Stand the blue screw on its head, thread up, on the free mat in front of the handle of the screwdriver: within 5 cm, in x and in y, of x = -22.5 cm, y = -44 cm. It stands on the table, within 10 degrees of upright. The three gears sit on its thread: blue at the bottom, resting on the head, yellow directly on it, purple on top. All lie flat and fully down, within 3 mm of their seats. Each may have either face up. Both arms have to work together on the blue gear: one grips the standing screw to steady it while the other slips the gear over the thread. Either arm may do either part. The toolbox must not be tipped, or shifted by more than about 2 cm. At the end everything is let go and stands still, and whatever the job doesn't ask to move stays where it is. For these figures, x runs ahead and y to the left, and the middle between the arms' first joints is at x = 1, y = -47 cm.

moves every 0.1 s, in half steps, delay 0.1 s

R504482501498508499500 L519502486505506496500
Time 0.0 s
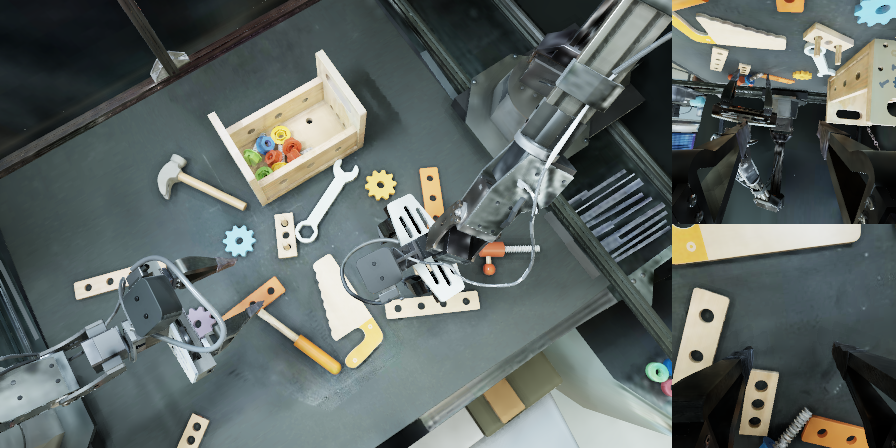C576 R523676275468594492454492589061 L475643267576546547444508582062

R506462502498516496500 L536506471507512493500
R513454502496524495500 L554506454514518490493
R518452498493528496500 L565506445518520488493
R517458492491524496500 L558504452515516488500
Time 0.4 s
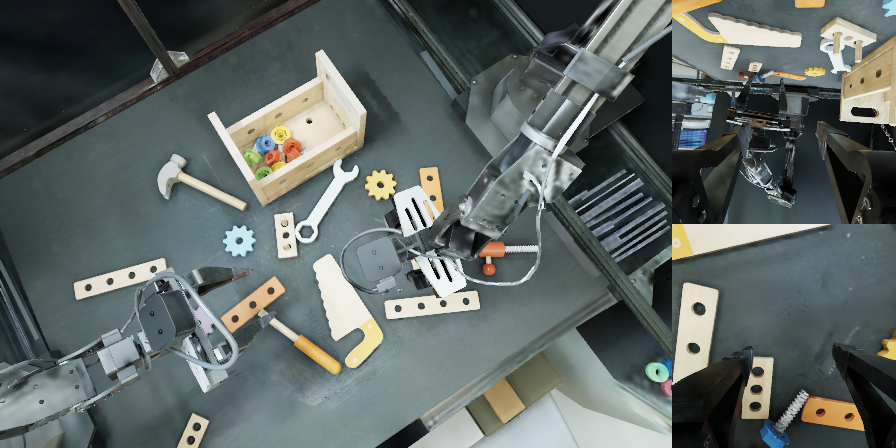C576 R525672278471596496465493593061 L481644262580540544450507586058

R523466491491522496500 L560502453516514487495
R529470493492524495500 L564498454520514484495
R531474496492524495500 L568494451521516483500
R535480497493524493500 L571494451522514481495
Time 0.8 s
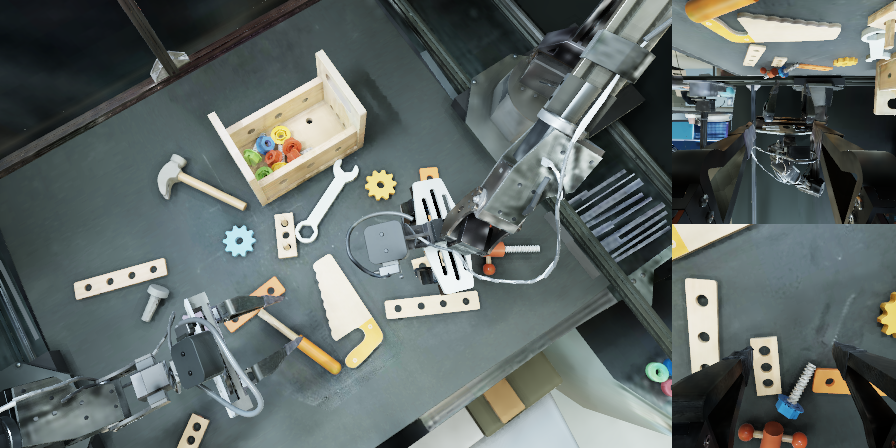C576 R529668279474597497480497598061 L490647253586531540458501591051

R541486503494526494500 L571494451523512479495
R542490506496524492500 L567492453522510481500
R545494508496524492500 L566492450523510479500
R545496508497528491500 L565492452524508478500
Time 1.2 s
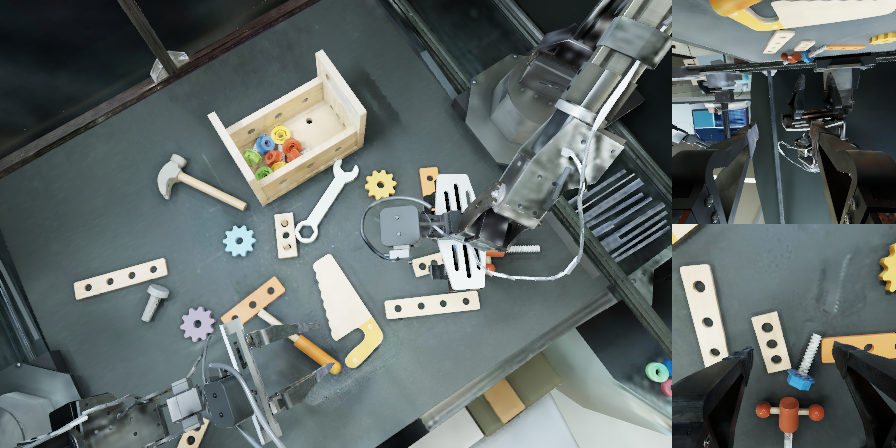C576 R535666280478598499497501600061 L501648245591519537464493593047

R541498507498524492500 L556490458520506480500
R537498505497520493500 L551488462518504480493
R532502506499518494500 L545490468515502481493
R528500501499516494500 L539490470514502483500
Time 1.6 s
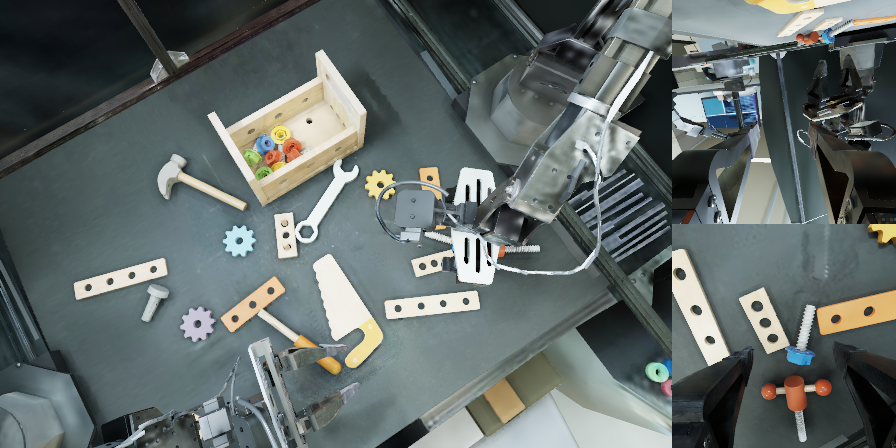C576 R542666282483598500513502599061 L510649238594505535466485593043

R523502501501512496500 L532486473513502484500
R521500502499510497500 L529486478512500486500
R515500503498506499500 L520484484507500490500
R512502500498508499500 L512482489504500493500
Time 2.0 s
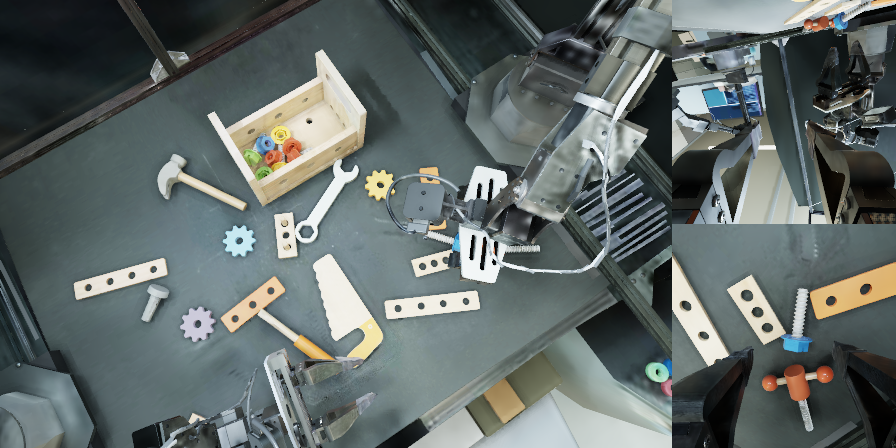C576 R545667283485599502522502598061 L514650234594497535465482592041

R511504498498510496500 L507482493502502494500
R513508499498512496500 L506484494
R513510499499512497500 L505484496
R512510500501510496500 L507484497
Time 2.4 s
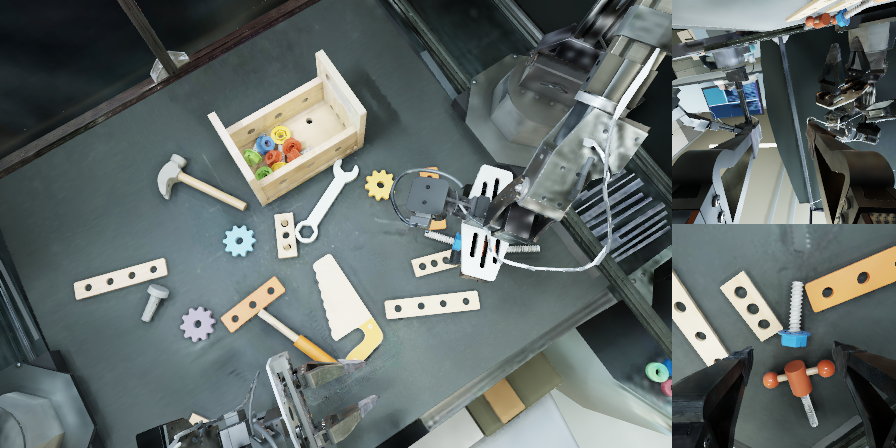C576 R546668284487599502529502596061 L515650233594496535465481592041

R513510502501510496500 L505486496
R510508499499508497500 L504488498
R507504497 L503490499
R505502496 L501492498
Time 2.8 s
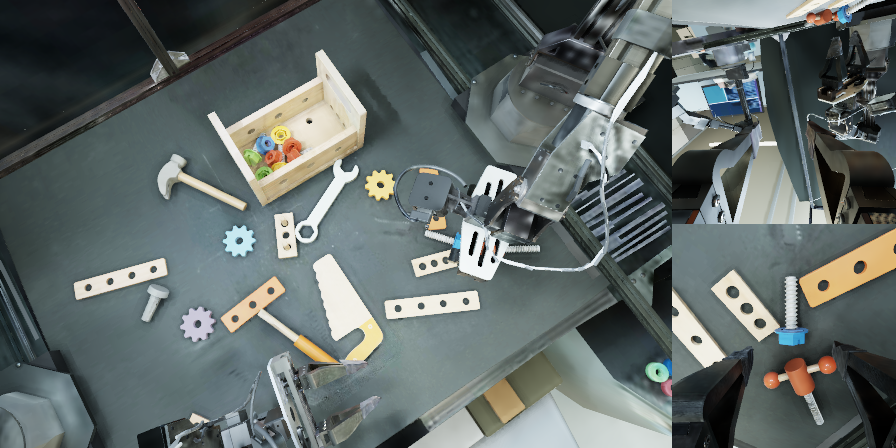C576 R548669284489599502535502594061 L515649233594495535465481592041

R504502498 L500494500
R504500498 L500494500
R504502498 L501492498
L501496498
L501496498
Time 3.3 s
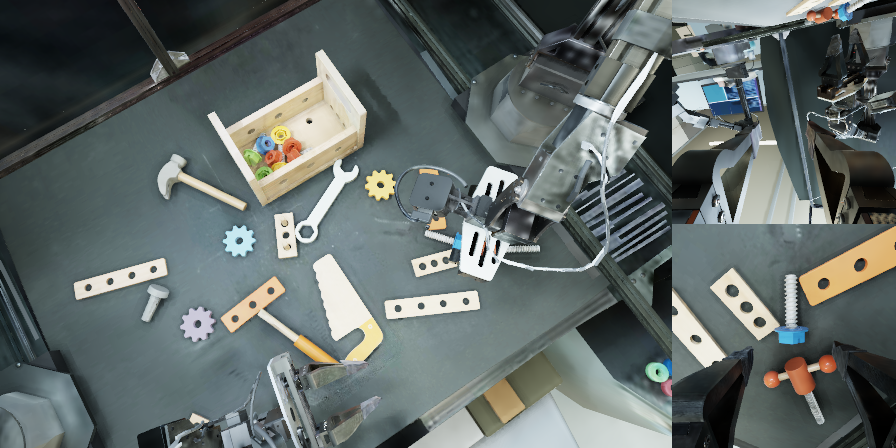C576 R548669284489599502535502594061 L516648233594494534465481592041

hold
hold
hold
hold
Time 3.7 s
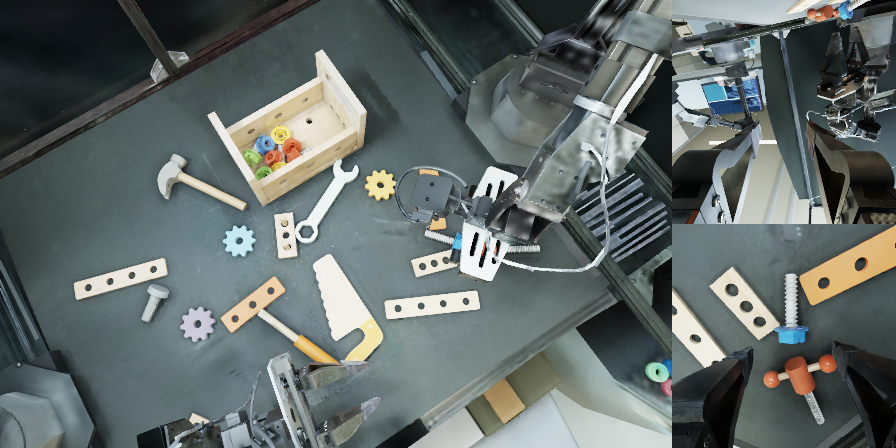C576 R548669284489599502535502594061 L516648233594494534465481592041

hold
R502514501500502500488
R501528503500504500488
R501524503500502500494
R499524504
R499524502
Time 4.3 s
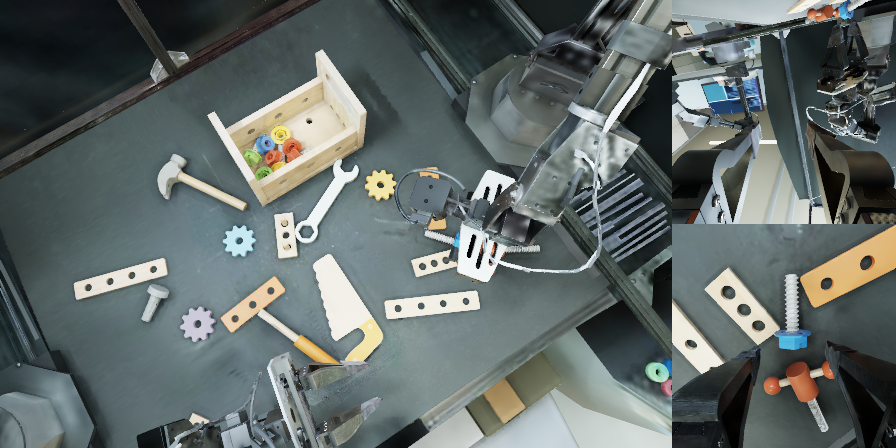C576 R548673284489599502536502593050 L516648233594494534465481592041

R499524502
R499522504
R498516503
R498514503
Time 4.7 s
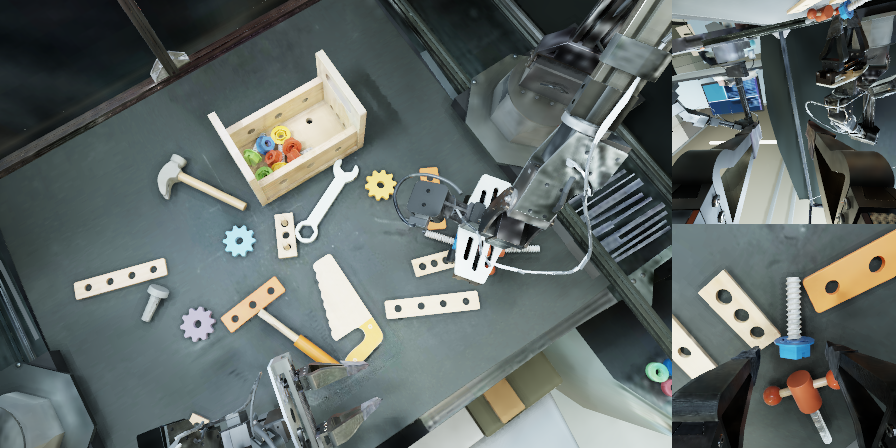C576 R548677283489599502536502593050 L516648233594494534465481592041

R498514503
R499516504
R498514503
R498510503
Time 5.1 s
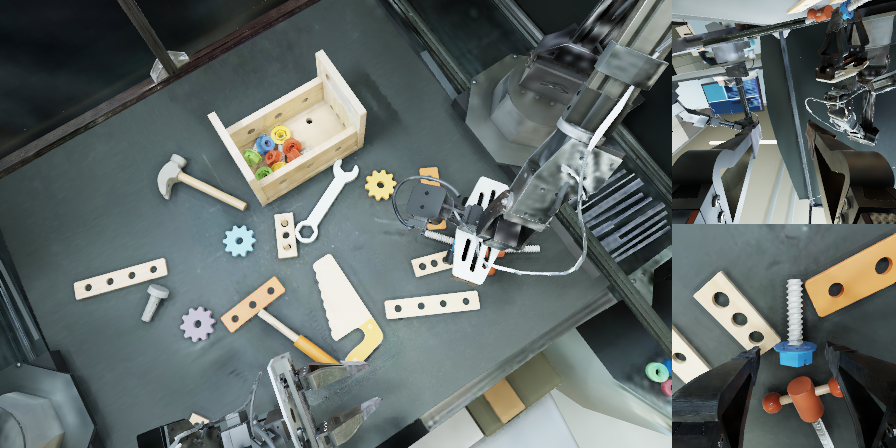C576 R548679283489599502536502593050 L516648233594494534465481592041

R499504504
R499502504
R499500504
R499500504
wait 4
R499500502500500500465
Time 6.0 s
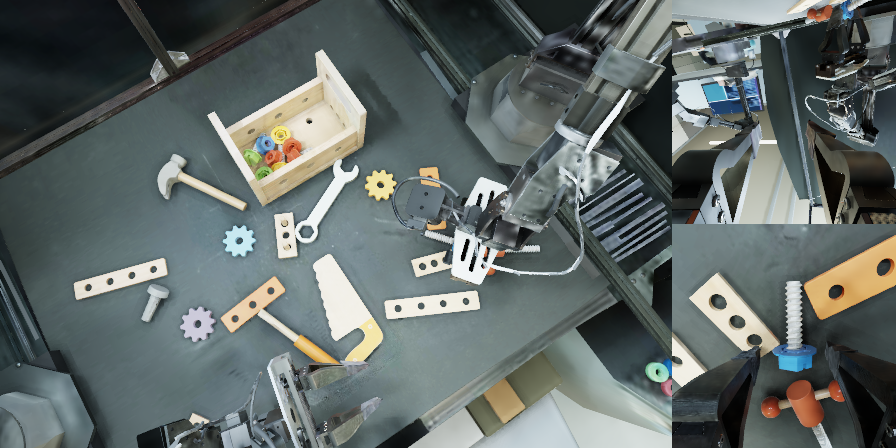C576 R548680284489599502536502593050 L516648233594494534465481592041

R499500502500500500465
R498500499500502500478
R498500499500502500483
R498500499500500500483
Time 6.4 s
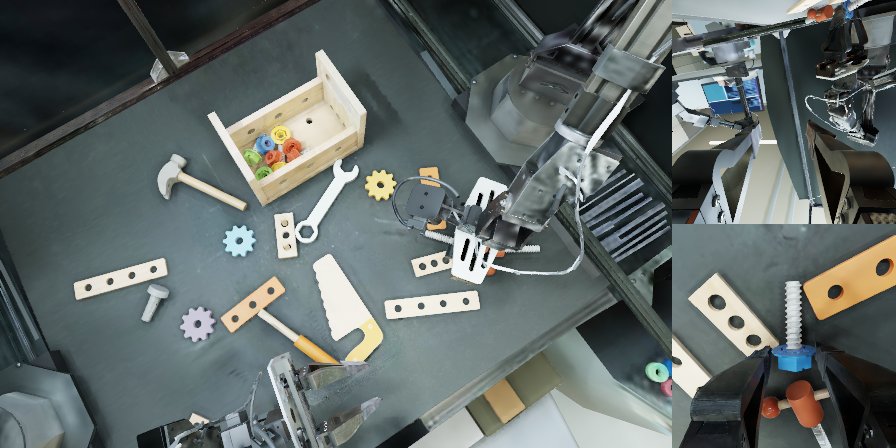C576 R548680284489599502536502593033 L516648233594494534465481592041

R500500500500500500483
R498486496496494507490
R498472496494488513490
R493460488483482518490
R495456482477476521490
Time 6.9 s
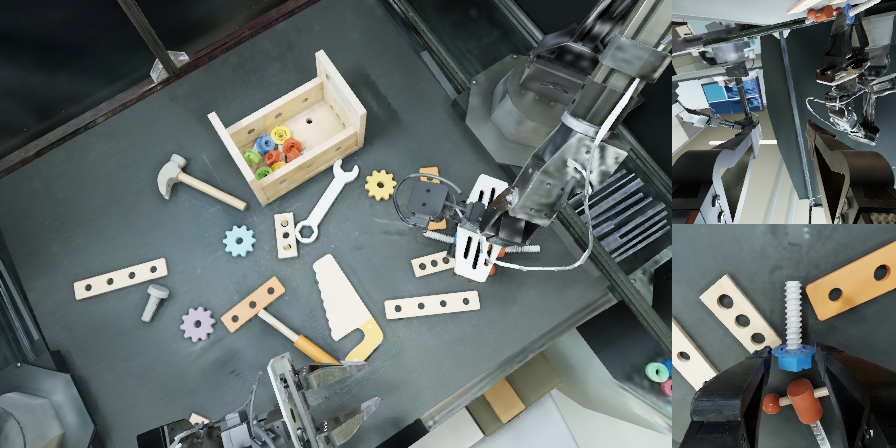C576 R547677283485599499533506594033 L516648233594494534465481592041

R489460473472474520490
R486466470469472518490
R484472463466472519490
R479476460465474517490
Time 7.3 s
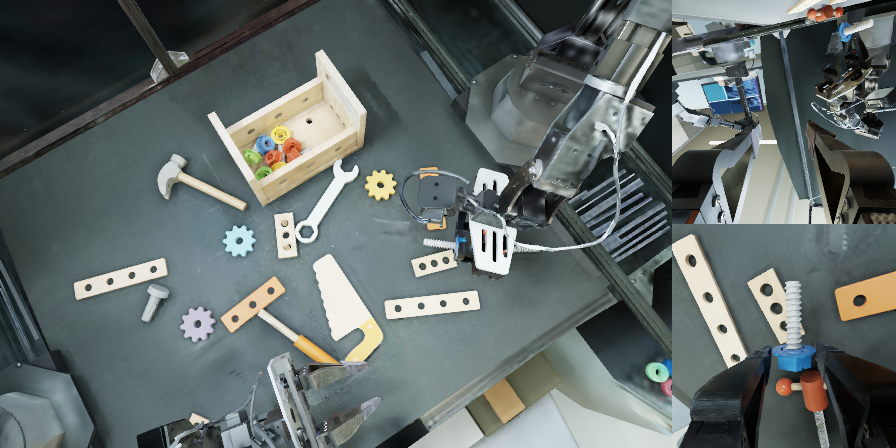C576 R546669278475595480517525595033 L516648233594494534465481592041

R474480459468472520490
R474484456468472520490
R475488455470474521490
R474488452469474522490
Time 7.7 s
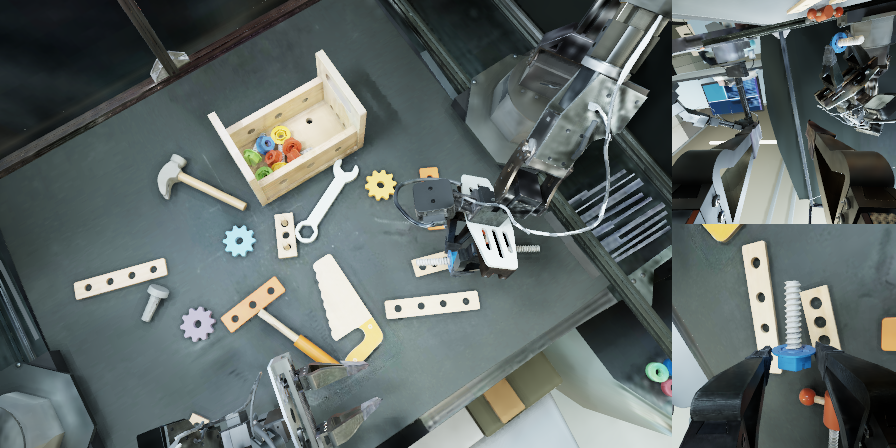C576 R542665271470585457496544590033 L516648233594494534465481592041

R474492452474474526490
R472492451475474527490
R471492452477476531490
R472490451478476533490
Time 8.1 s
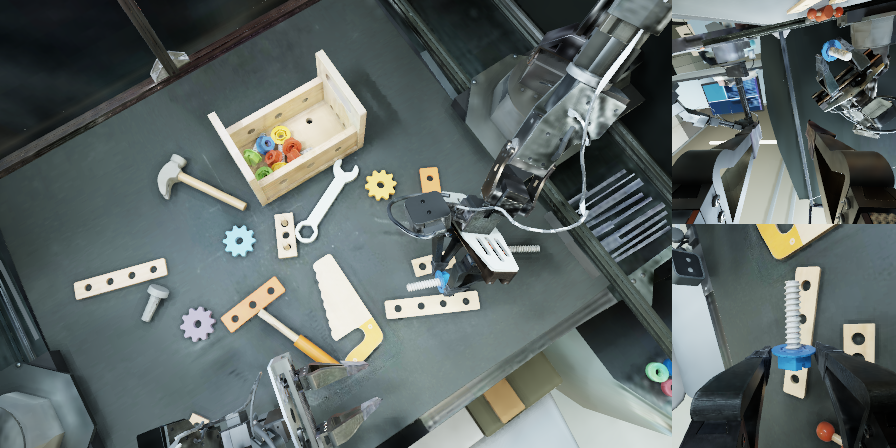C576 R537663262466572439474555579033 L516648233594494534465481592041

R471490452480480535490
R470490454481482536490
R471490457482484538490
R471488457484486539490
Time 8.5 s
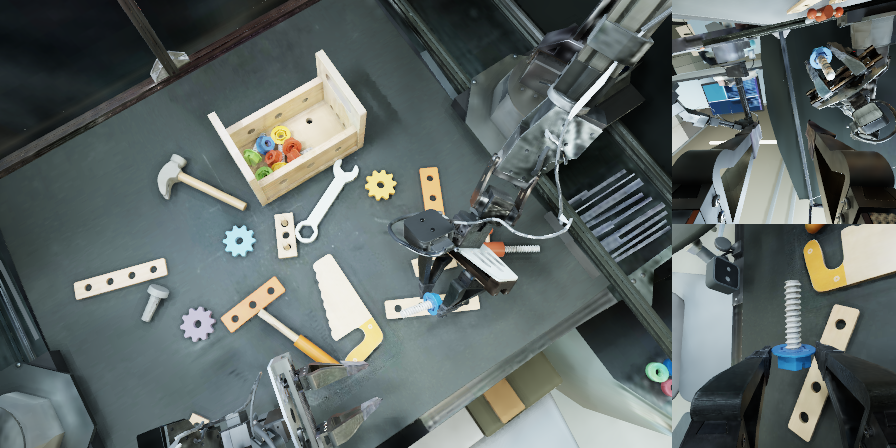C576 R533661254461557427451555568033 L516648233594494534465481592041

R471488457485488541490
R470486454484488542490
R472482451485490545490
R474480449485490545490
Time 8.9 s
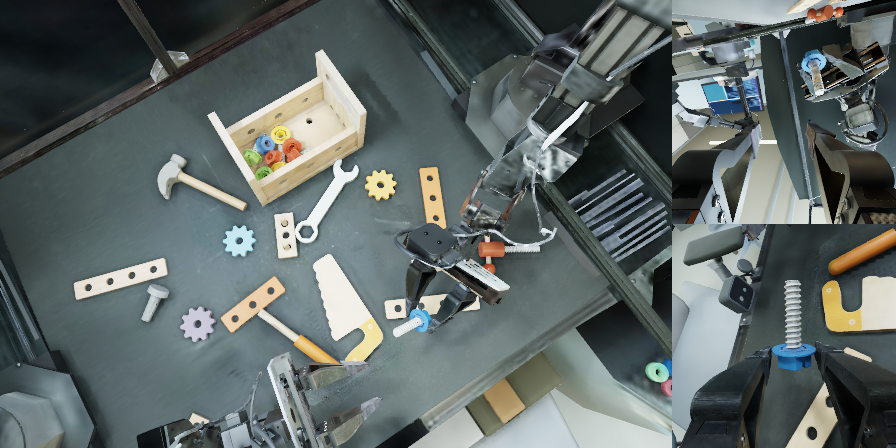C576 R529660248456541420434545560033 L516648233594494534465481592041

R476480453488492544490
R475478455486494546490
R476480456486496546490
R478482457486498546490
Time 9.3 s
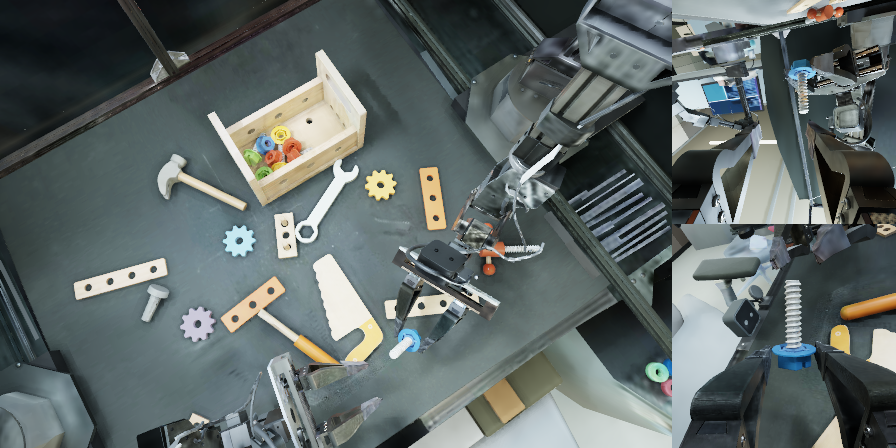C576 R525659241451524416421528554033 L516648233594494534465481592041

R475480455486500546490
R471478457486502546490
R468480462487502534490
R467484471490502522490
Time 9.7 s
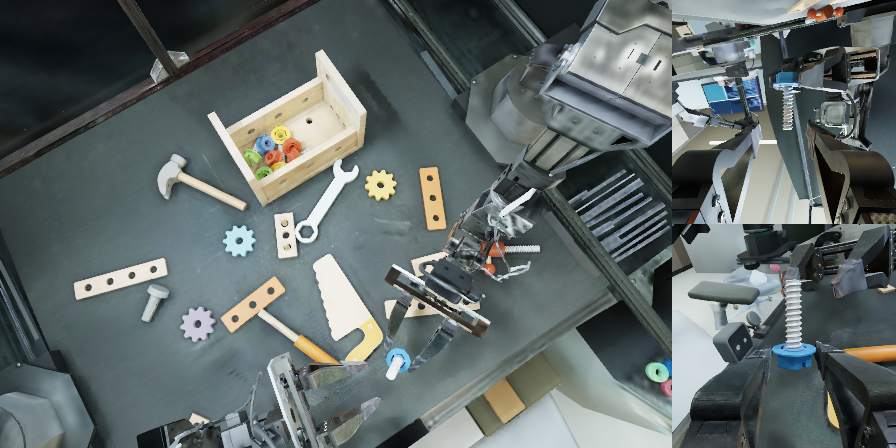C576 R521657234447506415416510553033 L516648233594494534465481592041

R468486479493502514490
R469486485495502511490
R474486488496502509490
R479486488495502508490
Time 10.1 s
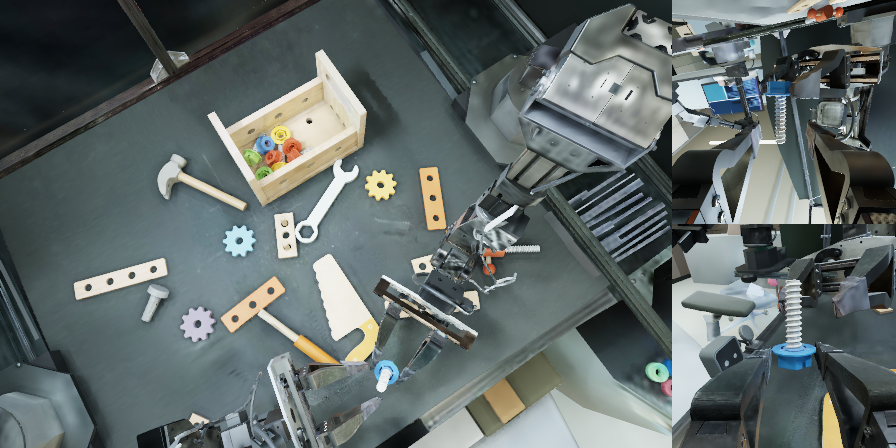C576 R516657231447500415415505553033 L516648233594494534465481592041

R481488490496502507490
R483488489496502507490
R484486492496502507490
R484486492496500507490
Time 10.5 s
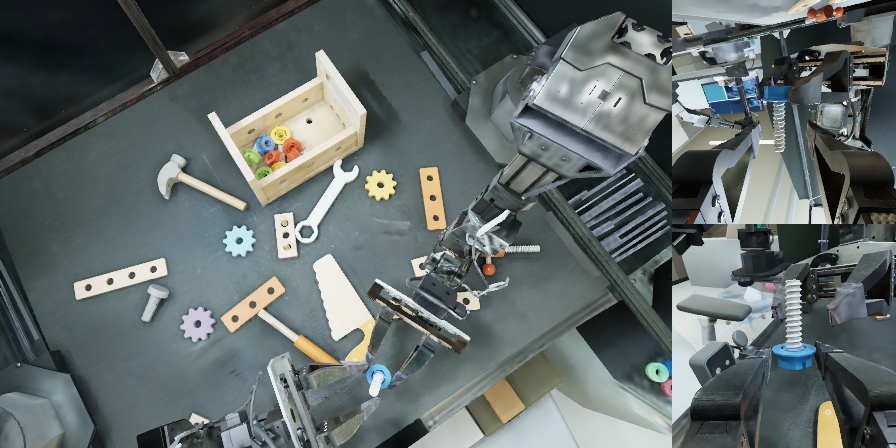C576 R514656230446498416416503554033 L516648233594494534465481592041

R486486493496502507490
R489488495497502505490
R493486496497502505490
R495486497
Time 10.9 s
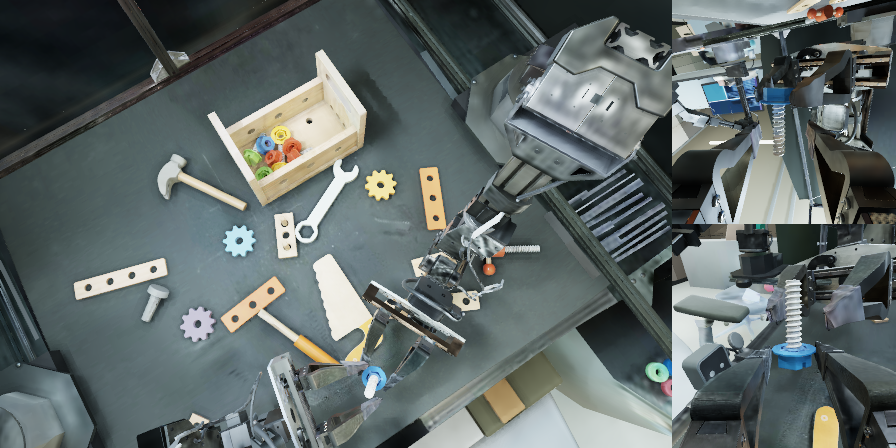C576 R513657229446498416416502554033 L516648233594494534465481592041

R495486497
R495486497
R497488498
R497492498
R498492499
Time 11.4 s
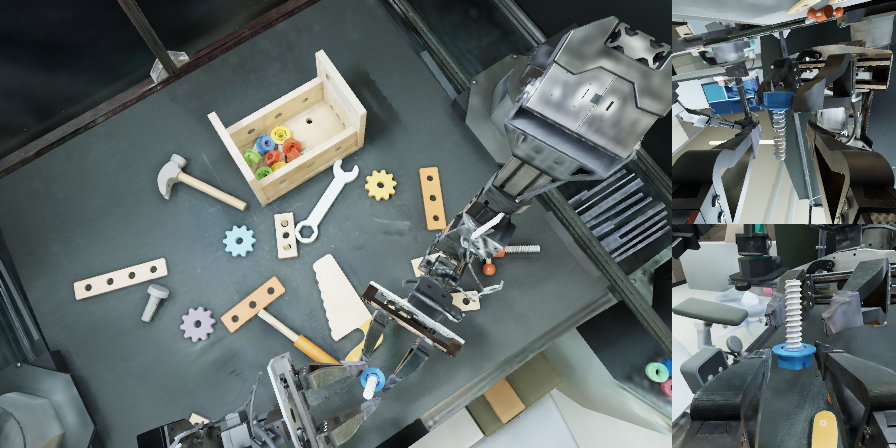C576 R512656229446496416416502554033 L516648233594494534465481592041

R498494499
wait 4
L499504497500500500493
L499512494500500500493
L498514492
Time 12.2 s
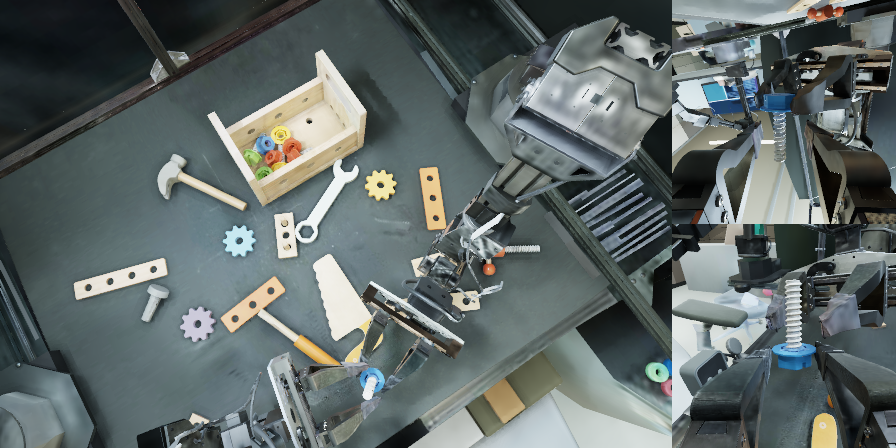C576 R512655229446496416416501554033 L516648233594494534465481592036

L499518494499500502493
L499520497498500503494
L500518500499500504474
L500518500499500504477
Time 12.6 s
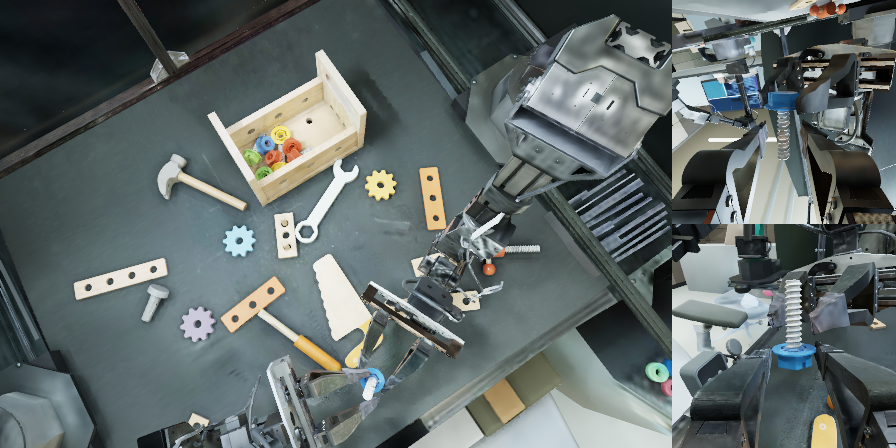C576 R512655229446495416416501554033 L516647232594493534465482592023

L500518500501500503489
L500516500
L499516502
L499514502
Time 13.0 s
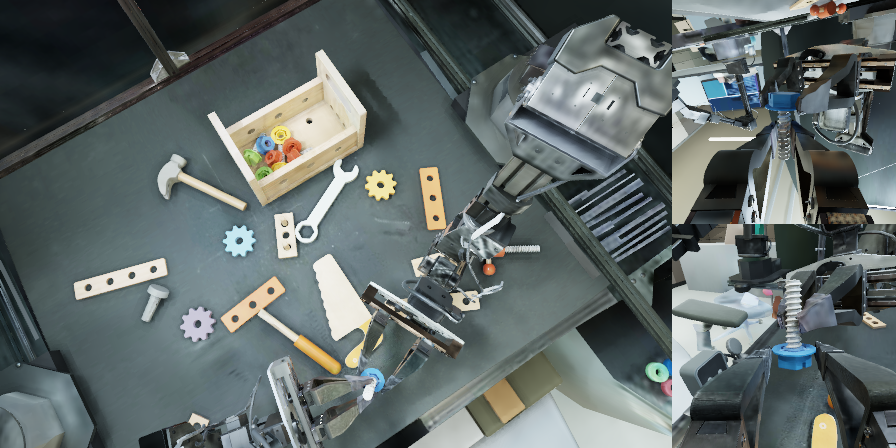C576 R512655229446496416416501554033 L516648232594492534465482592010

L499514502
L500514500
L499514502
L499512502
L499512502
L499512502
L499512502
L499512502
L496514502499500504514
L499512502499500504510
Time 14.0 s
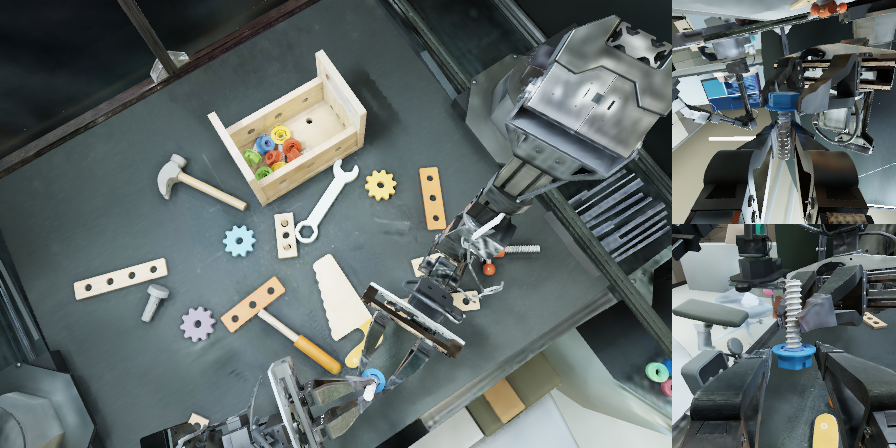C576 R512655229446496416416501554033 L516648232594492534465482592012

L496510502499500504506
R500506500
R499506502
R500506500
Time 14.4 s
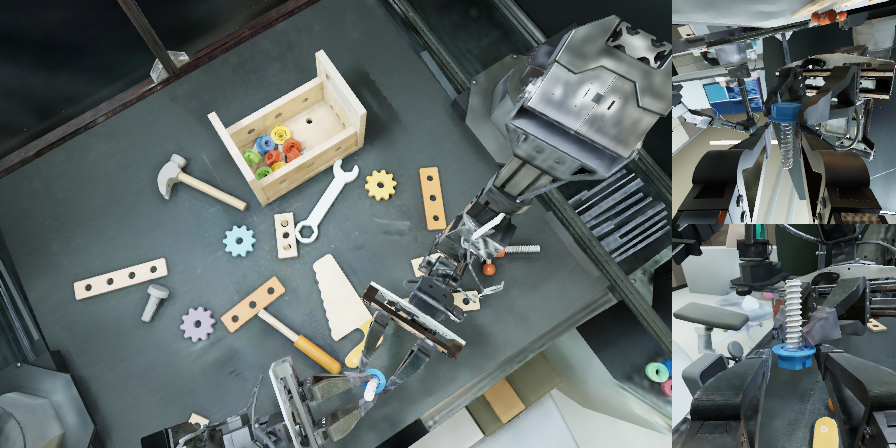C576 R512654229446494416416501554033 L516650232594494534466482592020

L500498500
R500504500 L499498502
hold
hold
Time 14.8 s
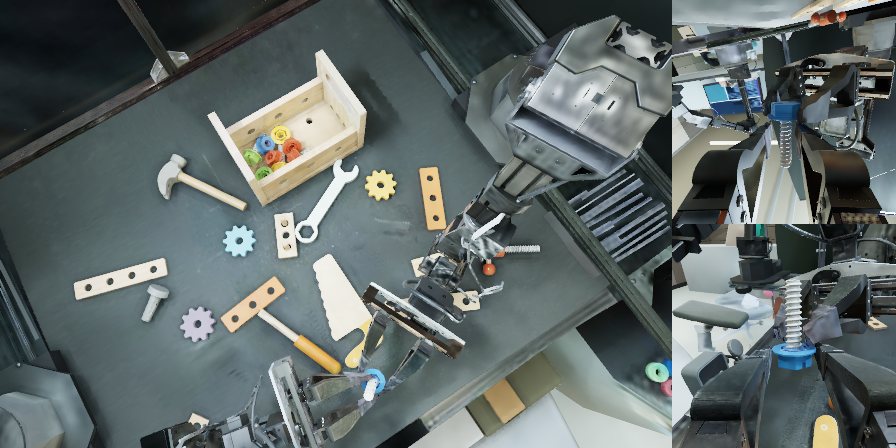C576 R512655229446495416416501554033 L516650232594495534466482592020

L500500500500500500486
L502498501501500498486
L501500503500500500494
hold
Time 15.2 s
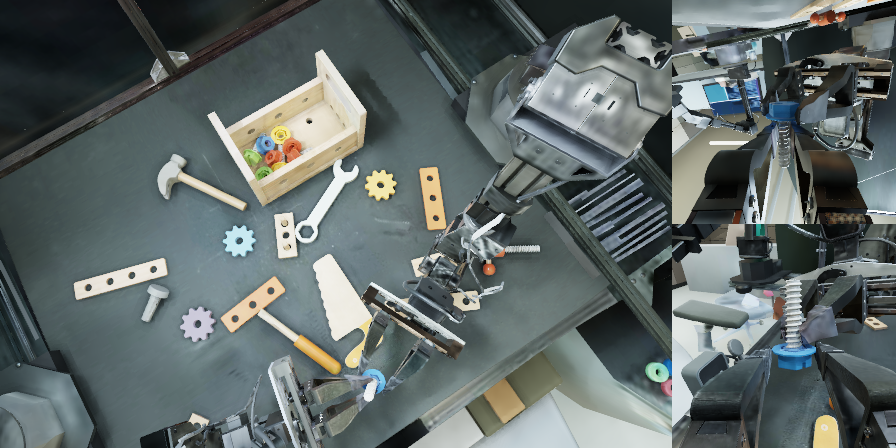C576 R512655228446495416416501554033 L516650232594495534465482592009

hold
hold
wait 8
R500500500500500500514
R499502502500500500514
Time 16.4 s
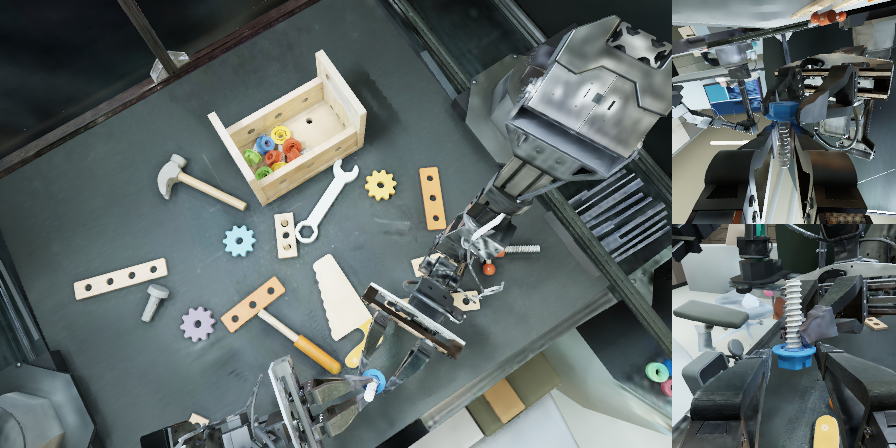C576 R512655228446495416416501554034 L516650232594495534466482592009

R502500501500500500511
hold
hold
hold
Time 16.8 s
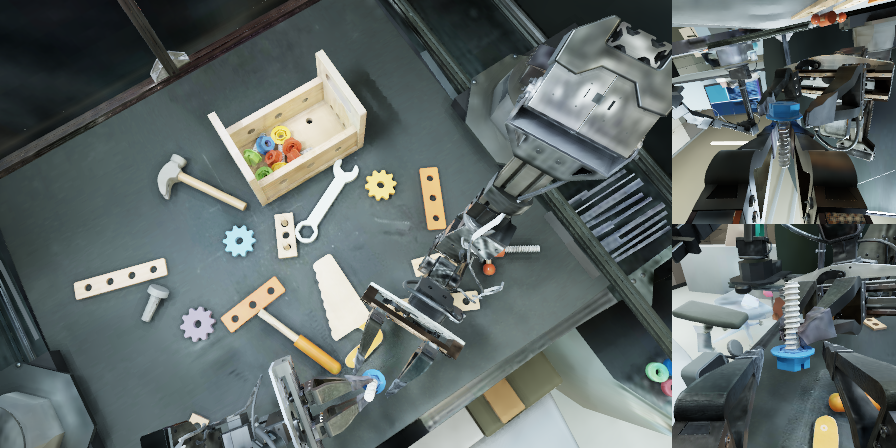C576 R512655229446495416416501554045 L516650232594495534466482592009

hold
R511502517502504494507
R520502532506510487507
R521504548508514474510
R524506551507514464507
R506506549505514460506 L503512495493496503500
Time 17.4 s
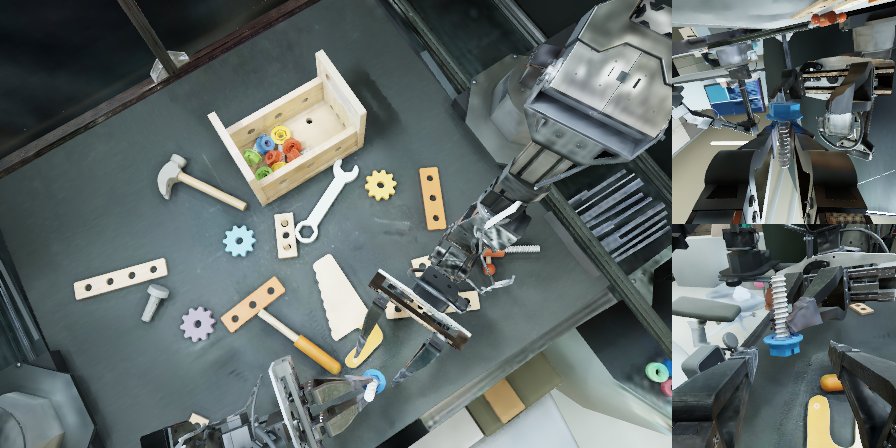C576 R513655234440503420420508560056 L516650232594495534466482592009

R489510546504514454500 L505522492487492508500
R474510540502512453500 L512540482477490516500
R460510539502514453500 L519554472470490521500
R458510535504512457500 L519566472468490520500
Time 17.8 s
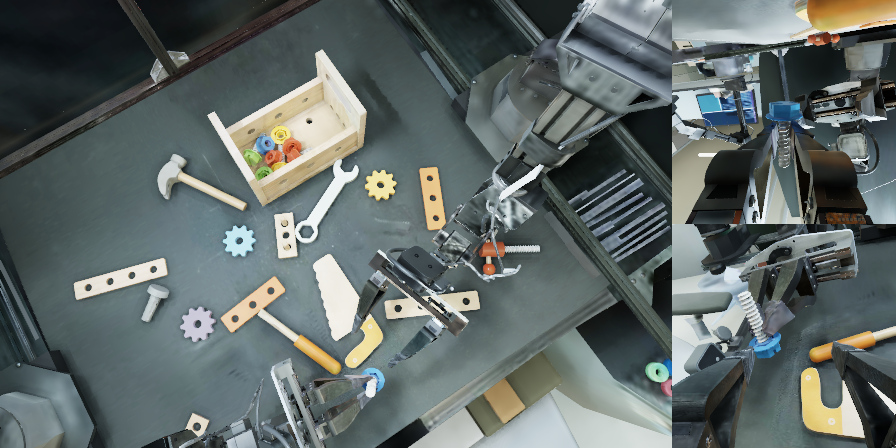C576 R510656241437520425430528566060 L516655232592504539462488591009

R462508528504510462500 L515576477470490516500
R468502515501508472500 L512570482478492512500
R465500517503512471500 L507544486488496507500
R457498517503514466500 L505518489
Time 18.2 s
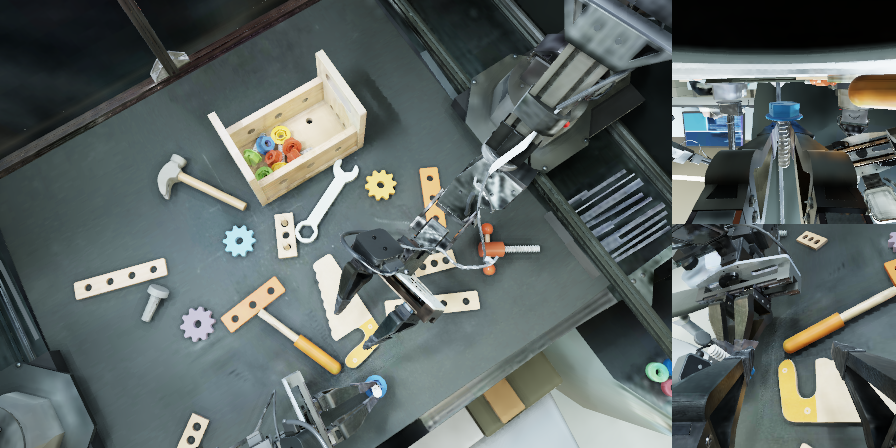C576 R504658247438536430443542571060 L518666230588519543456499590009

R450500525506518461500 L503508492
R444500530508520462500 L504506493
R444500530511522464500 L503506492
R445498529515524467500 L504506493
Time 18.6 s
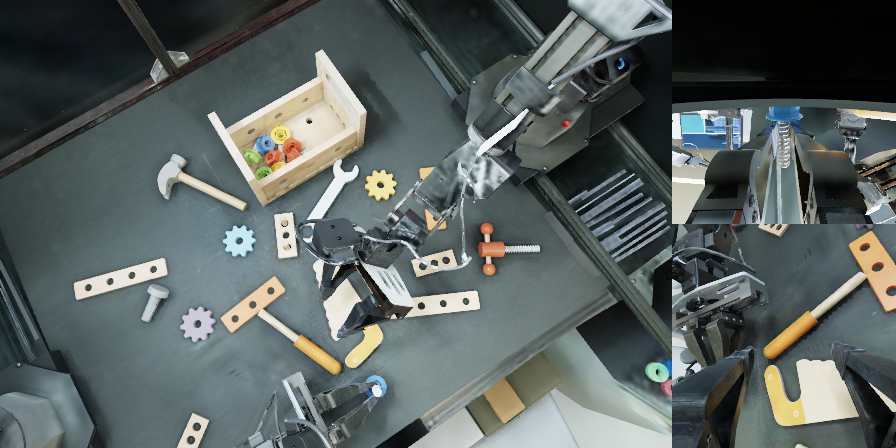C576 R495659252441552438464551578060 L519667230588519544455500590009

R445496526515526469500 L502504494
R444494528515528469500 L502502494
R445496529518530473500 L502500494
R447500530519532472500
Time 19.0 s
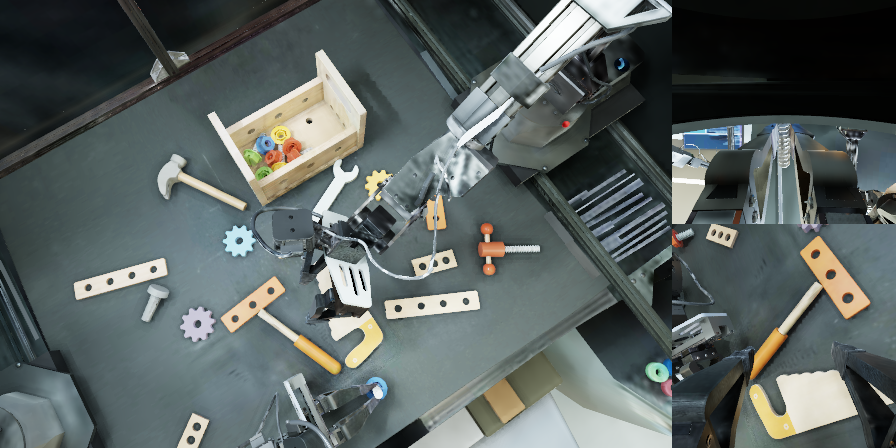C576 R486659258444569453488549586060 L519668229588520543456500590009

R447504530523532477500
R446502527523534479500
R448500528524536485500
R450502529526536486500
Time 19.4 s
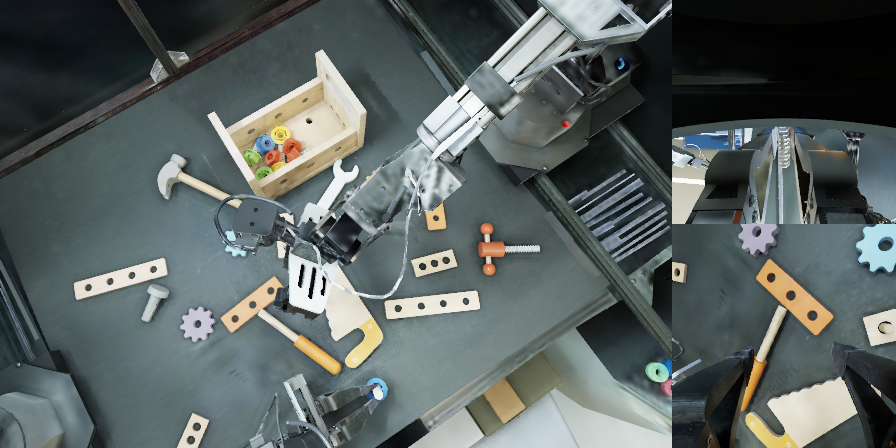C576 R477661264448581474515539591060 L519668229588520543456500590009

R451500528524536489500
R452500529524538489500
R452500529523538491500
R454500530522540493500
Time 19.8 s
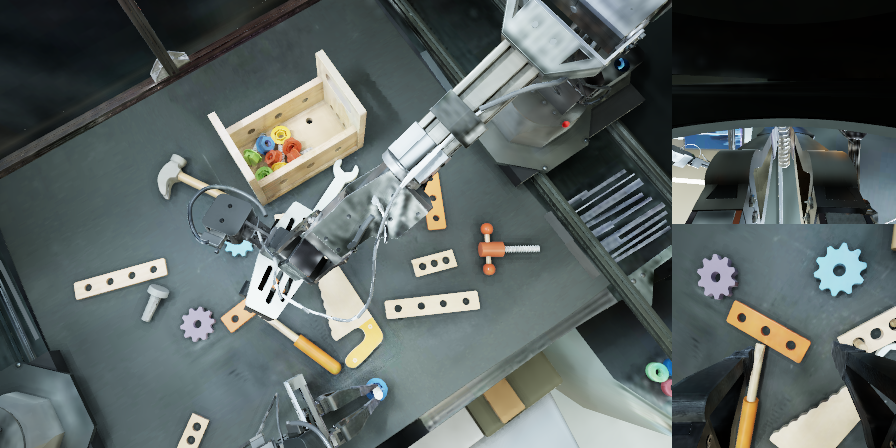C576 R469662270452588497539524589060 L519668229588520543456500590009

R456504534520542492500
R456506538518542490500
R458512546512540486500
R459514547507536486500
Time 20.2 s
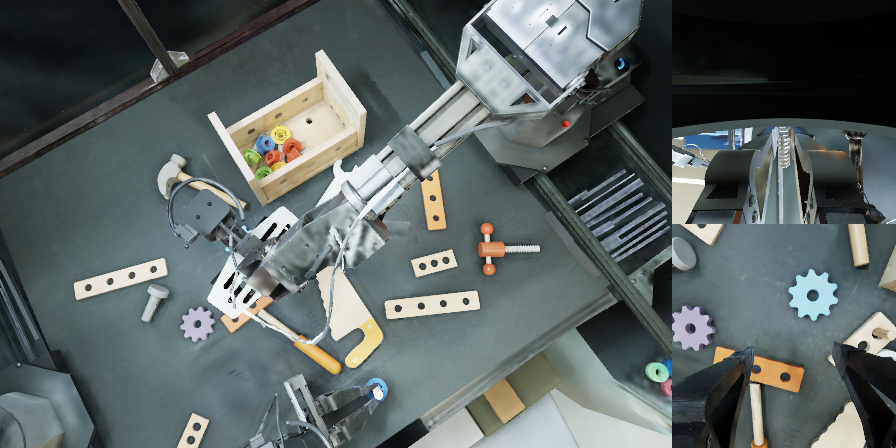C576 R463665276460590518561511578060 L519668229588520543456500590009

R470510538503528488500
R480512527499520490500
R486514517497514493500
R488516511499512494500
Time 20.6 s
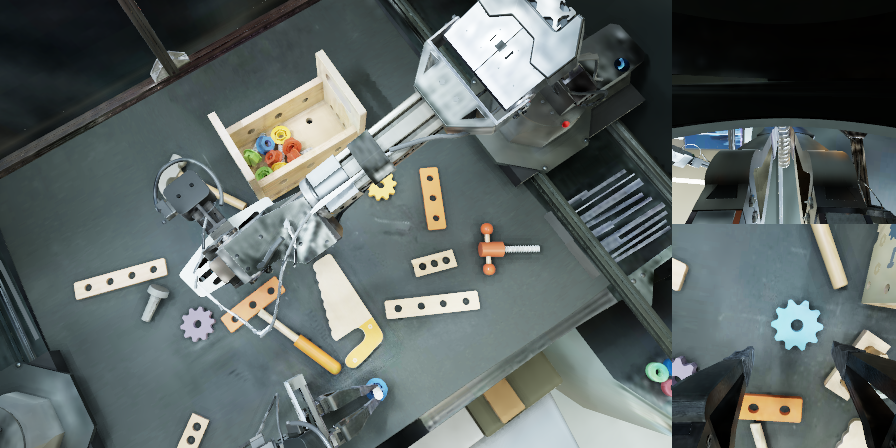C576 R459668283471592525573505568060 L519668229588520543456500590009

R488514511499510494500
R488508511499508497500
R489504510499506497500
R489502510499506497500
